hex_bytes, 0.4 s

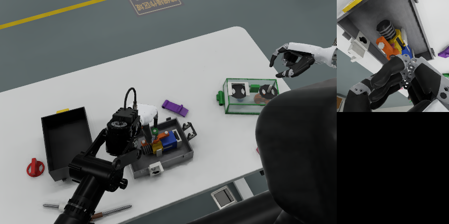R 302 727 635, -93 28 -24, -24 1 97, 33, tips -68 112 187, -75 169 204, -73 119 151, -92 124 140, -112 129 130. L -40 851 505, 49 87 -8, 13 2 99, 19, tips 49 116 185, 52 173 195, 53 126 143, 74 131 135, 94 134 126. Camera 968, 0 83 56, 100 0 0

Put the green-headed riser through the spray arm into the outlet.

80080080080080080097A80080080080080080080080080080080080080080080083780686B8017FF801FFF800800800800800800800800800800800800800800800
